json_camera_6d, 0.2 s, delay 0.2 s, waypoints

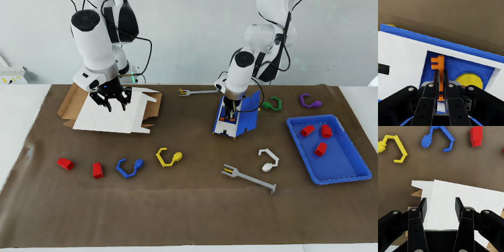R -268 -67 829, -3 58 81, -99 7 -9, 49. L 180 -41 1061, -4 57 82, 1 -82 57, 7. Camera 876, 2 -58 -82
{"right": {"position": [-0.268, -0.067, 0.829], "rotation": [0.111, 0.809, -0.578, -0.993, 0.074, -0.088], "gripper": 0.049}, "left": {"position": [0.180, -0.041, 1.061], "rotation": [-0.999, -0.030, -0.031, 0.007, -0.822, 0.570], "gripper": 0.007}}

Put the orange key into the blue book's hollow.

{"right": {"position": [-0.268, -0.067, 0.829], "rotation": [0.103, 0.812, -0.575, -0.994, 0.071, -0.078], "gripper": 0.048}, "left": {"position": [0.180, -0.041, 1.058], "rotation": [-0.999, -0.029, -0.031, 0.007, -0.822, 0.570], "gripper": 0.002}}
